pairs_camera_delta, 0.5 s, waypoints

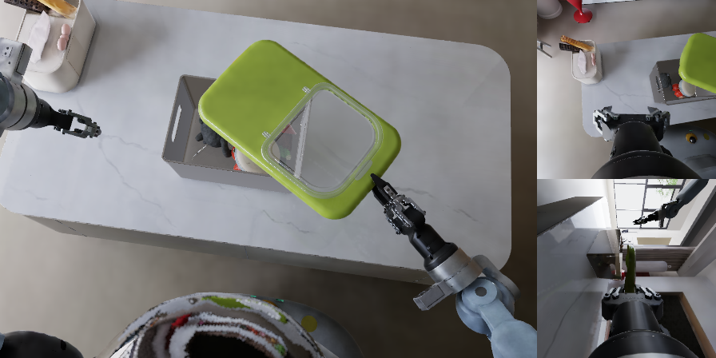R 198 4 936, -62 -75 22, 1 -28 -96, 30. L -360 -101 922, 9 4 99, 95 28 -10, 103. Camera 1078, 0 -30 -96

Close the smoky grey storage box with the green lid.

R: position x=-69 y=-81 z=+26 rotation rx=-0.1 ry=-7.6 rz=-24.1 grip=-30 | L: position x=+0 y=+0 z=+0 grip=+1
